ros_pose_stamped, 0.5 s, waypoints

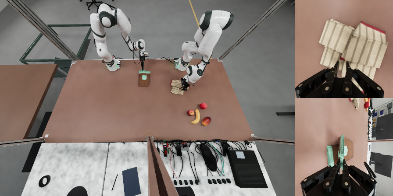R 89 -69 82, 78 3 -62, 62 -2 78, 12. L 365 475 21, 0 -9 -100, -100 -2 0, 28. Camera 877 -12 1040, -35 1 -94, 1 100 0
right_pose: {position: {x: 0.0891, y: -0.0686, z: 0.0823}, orientation: {x: 0.637, y: 0.637, z: 0.319, w: 0.294}}
right_gripper: {position: 0.0118}
left_pose: {position: {x: 0.3650, y: 0.4747, z: 0.0210}, orientation: {x: 0.714, y: -0.699, z: 0.031, w: 0.031}}
left_gripper: {position: 0.0285}

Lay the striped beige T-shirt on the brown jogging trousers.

right_pose: {position: {x: 0.0891, y: -0.0686, z: 0.0823}, orientation: {x: 0.637, y: 0.637, z: 0.319, w: 0.293}}
right_gripper: {position: 0.0001}
left_pose: {position: {x: 0.3627, y: 0.4757, z: 0.0242}, orientation: {x: 0.714, y: -0.698, z: 0.031, w: 0.032}}
left_gripper: {position: 0.0279}
